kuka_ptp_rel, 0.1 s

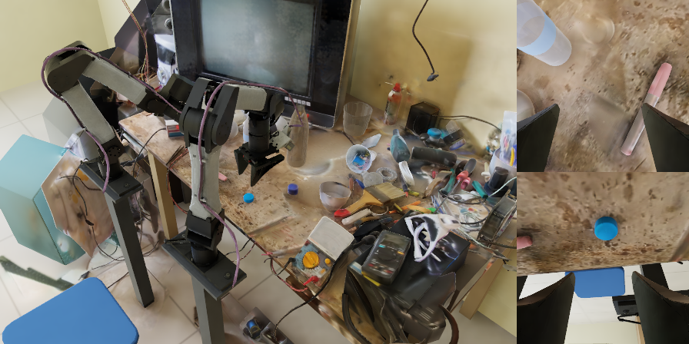R joints 18 98 70 -63 0 28, 248 -130 87, -1 0 -100, -17 -99 0, 60. L joints -18 73 27 8 30 32, 285 69 84, 51 -68 -54, -85 -50 -16, 86. Camera -392 -822 894, 54 55 -64, 71 -70 0

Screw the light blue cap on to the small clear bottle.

R: GRIP(60.3)
L: PTP_REL {A1 -1.94, A2 0.29, A3 -2.36, A4 5.20, A5 -4.42, A6 -3.39}
L: GRIP(87.0)
